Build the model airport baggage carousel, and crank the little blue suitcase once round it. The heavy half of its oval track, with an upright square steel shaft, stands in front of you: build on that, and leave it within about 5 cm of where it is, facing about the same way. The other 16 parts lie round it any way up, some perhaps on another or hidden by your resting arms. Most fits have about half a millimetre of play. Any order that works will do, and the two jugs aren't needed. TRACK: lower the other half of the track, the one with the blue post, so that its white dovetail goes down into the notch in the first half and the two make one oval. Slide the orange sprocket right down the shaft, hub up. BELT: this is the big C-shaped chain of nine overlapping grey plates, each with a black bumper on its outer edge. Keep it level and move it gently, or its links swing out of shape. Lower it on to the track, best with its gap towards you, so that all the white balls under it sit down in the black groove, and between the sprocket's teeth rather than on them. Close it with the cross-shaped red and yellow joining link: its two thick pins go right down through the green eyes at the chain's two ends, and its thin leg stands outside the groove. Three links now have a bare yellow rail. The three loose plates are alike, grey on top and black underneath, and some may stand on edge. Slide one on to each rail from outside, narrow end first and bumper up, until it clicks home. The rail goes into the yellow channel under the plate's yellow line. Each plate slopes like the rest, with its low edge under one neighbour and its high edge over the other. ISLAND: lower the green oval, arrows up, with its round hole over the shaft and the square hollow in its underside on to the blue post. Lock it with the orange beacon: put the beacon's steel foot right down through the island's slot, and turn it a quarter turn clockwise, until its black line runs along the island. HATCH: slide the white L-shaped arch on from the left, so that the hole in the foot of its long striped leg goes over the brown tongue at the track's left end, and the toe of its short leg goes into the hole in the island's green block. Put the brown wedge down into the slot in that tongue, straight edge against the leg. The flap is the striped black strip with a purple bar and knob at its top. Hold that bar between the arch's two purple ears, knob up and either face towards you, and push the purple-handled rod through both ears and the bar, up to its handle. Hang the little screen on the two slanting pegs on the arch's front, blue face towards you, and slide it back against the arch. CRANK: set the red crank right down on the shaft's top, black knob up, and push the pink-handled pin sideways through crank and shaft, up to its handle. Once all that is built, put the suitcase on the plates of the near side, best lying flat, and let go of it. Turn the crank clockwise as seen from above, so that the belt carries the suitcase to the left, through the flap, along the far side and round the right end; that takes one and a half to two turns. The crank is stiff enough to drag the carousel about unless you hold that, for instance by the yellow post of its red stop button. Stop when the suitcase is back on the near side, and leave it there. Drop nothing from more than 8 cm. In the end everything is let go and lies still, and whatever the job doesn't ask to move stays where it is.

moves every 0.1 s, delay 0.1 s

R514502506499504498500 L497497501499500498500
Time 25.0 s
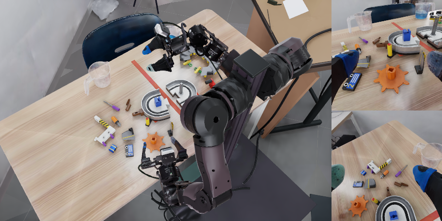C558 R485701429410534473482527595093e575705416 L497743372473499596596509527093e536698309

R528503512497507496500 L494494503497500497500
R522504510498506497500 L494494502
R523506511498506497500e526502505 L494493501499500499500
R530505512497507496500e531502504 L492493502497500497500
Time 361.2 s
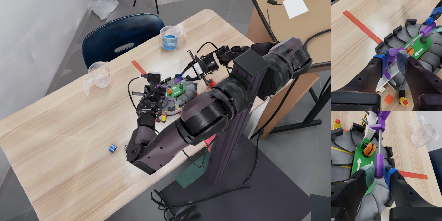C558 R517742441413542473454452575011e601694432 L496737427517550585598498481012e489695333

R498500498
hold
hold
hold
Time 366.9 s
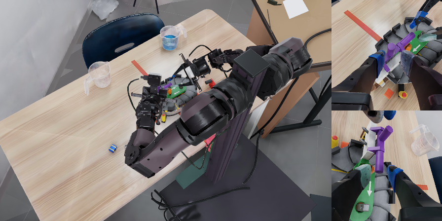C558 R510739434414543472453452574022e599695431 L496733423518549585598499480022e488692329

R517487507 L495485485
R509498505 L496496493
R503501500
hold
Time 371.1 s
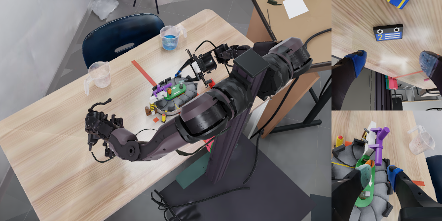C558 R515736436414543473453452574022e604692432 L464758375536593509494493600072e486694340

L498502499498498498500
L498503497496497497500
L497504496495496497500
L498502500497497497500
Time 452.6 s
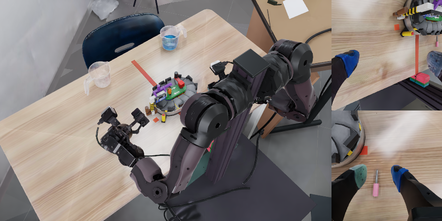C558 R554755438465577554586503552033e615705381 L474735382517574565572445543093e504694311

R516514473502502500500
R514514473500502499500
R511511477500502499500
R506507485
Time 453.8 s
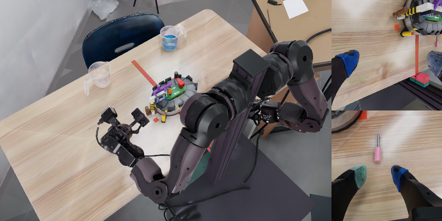C558 R559761423466573558587502549033e618699370 L474735382517574565572445543093e504694311

R499502495
R500501498
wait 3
R497507503
R495512508500501499500
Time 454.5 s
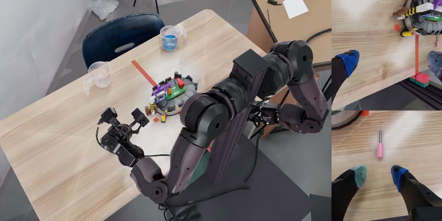C558 R560763422466574558587502549033e617699370 L474735382517574565572445543093e504694311

R494508509
R493505512
R494506511
R494507510
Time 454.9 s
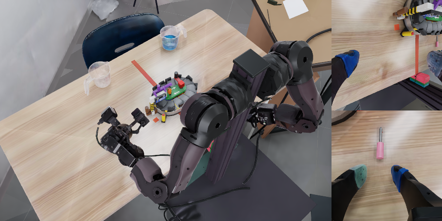C558 R558767423467575557587502549033e615701371 L474735382517574565572445543093e504694311

R496503508
R496502508e498505510
R496503508e498505511
R495503509
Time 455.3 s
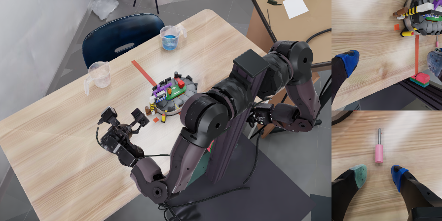C558 R557769425467575557588502548033e613703373 L474735382517574565572445543093e504694311

R495503508
R495504508
R496502506
R497501503499500500467
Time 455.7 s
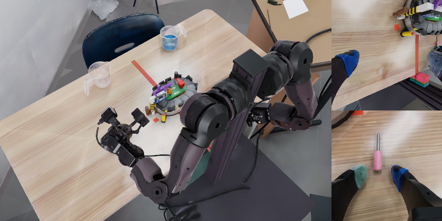C558 R556770428467573559588501548033e612704375 L474735382517574565572445543093e504694311

R499501501498501500467
R500501501499501500482
R500501501499501500491
R500501501499500500491
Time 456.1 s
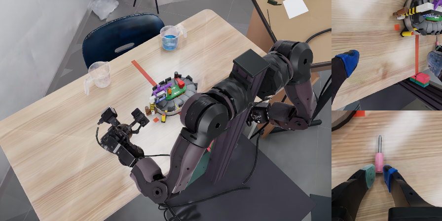C558 R555770428467574559588501548010e612705376 L474735382517574565572445543093e504694311

R500501501499500500491
hold
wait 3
R501491499
R502481499
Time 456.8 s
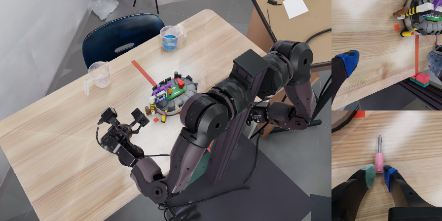C558 R555770428467575557588502548010e613704376 L474735382517574565572445543093e504694311

R502478498504495501491
R503482496507489501491
R504489494507485499491
R503491496507484500491
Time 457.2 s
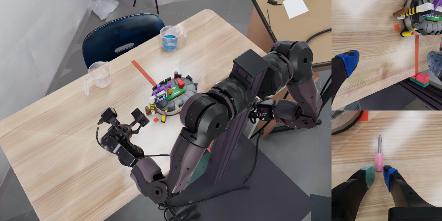C558 R557764426462574556583500556010e618701377 L474735382517574565572445543093e504694311

R501491499507482500491
R500491500508481500491
R498490502509481500491
R497491502508480500491
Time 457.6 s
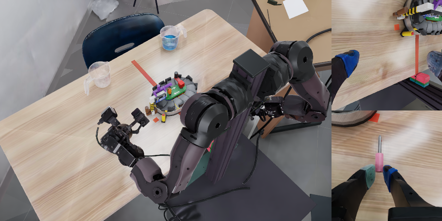C558 R558762427450569552568494573010e624698382 L474735382517574565572445543093e504694311

R496491503508480500491
R495490505509480500491
R493490506509480501491
R493490508509479501491
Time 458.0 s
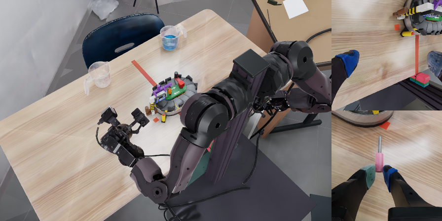C558 R557760428436565542543485589010e629695390 L474735382517574565572445543093e504694311

R493491510508479500491
R492491510508480500491
R490490512509480501491
R489491512509480501491
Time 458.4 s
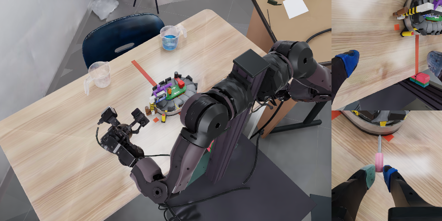C558 R555758432428563531522478595010e630694398 L474735382517574565572445543093e504694311

R489491513508480501491
R488491514508480501491
R488491515508482501491
R488491515508483501491
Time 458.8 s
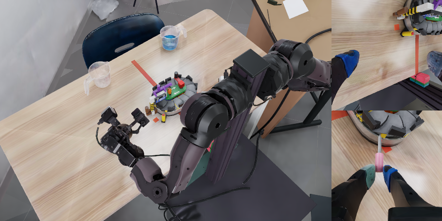C558 R552756437423561518497469595010e628693407 L474735382517574565572445543093e504694311

R488491513507483501491
R488491514506484501491
R487491515506485501491
R487491516506485501491
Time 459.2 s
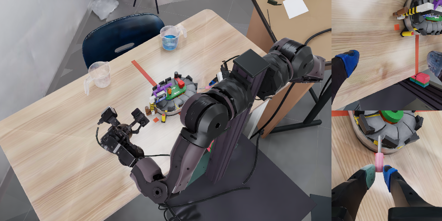C558 R548754442421560505478462590010e624693414 L474735382517574565572445543093e504694311

R486491516506485501491
R485491518507484501491
R484491519506485502491
R484492518505488502491
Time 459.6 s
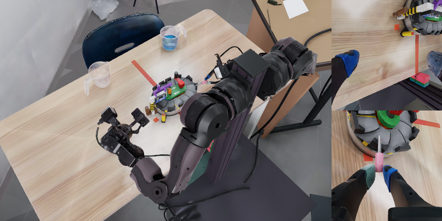C558 R545753449421561494460456580010e619694421 L474735382517574565572445543093e504694311

R484492514504490502491
R487494507502493502491
R488496501501495501491
R489498495500496500491
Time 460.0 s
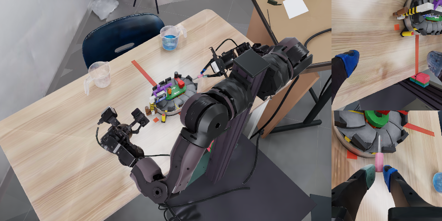C558 R541751454422561490454452575010e613694425 L474735382517574565572445543093e504694311

R489499494500496501491
R490499493500496501491e495498506
R490499494500497501491e495497506
R490498495501496501491
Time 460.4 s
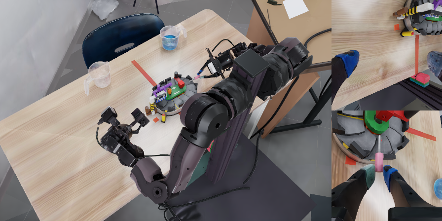C558 R537752452422561488452453574010e611694427 L474735382517574565572445543093e504694311

R492497497501497501491
R495498496
R497499495
R497499495
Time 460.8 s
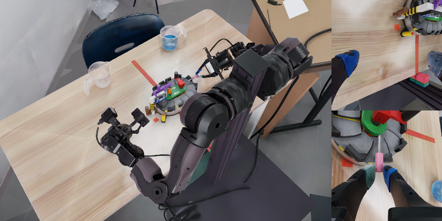C558 R536751453422561488451452573010e610694427 L474735382517574565572445543093e504694311

R497499495
R498499495
R499499497
R499500497
